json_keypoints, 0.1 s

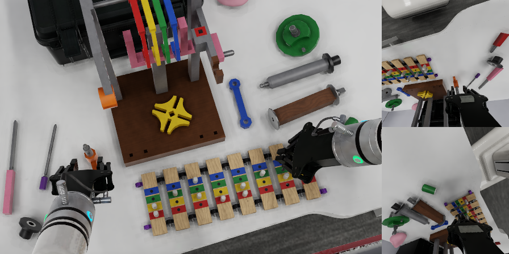R 292 -136 40, 27 42 -87, -84 54 -1, 7. L 355 166 54, 63 -12 -77, 19 98 0, 36. Camera 110 69 822, 32 -9 -94, -27 -96 0
{"right": {"points": [259.3, -186.0, 144.4, 303.4, -143.4, 40.4, 281.0, -129.0, 40.3]}, "left": {"points": [279.6, 180.5, 145.4, 360.7, 193.4, 53.6, 350.2, 138.9, 53.4]}}

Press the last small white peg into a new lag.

{"right": {"points": [259.2, -185.8, 144.1, 300.4, -141.4, 40.1, 283.6, -130.5, 39.9]}, "left": {"points": [279.6, 180.3, 145.4, 360.8, 193.6, 53.6, 350.2, 138.5, 53.4]}}
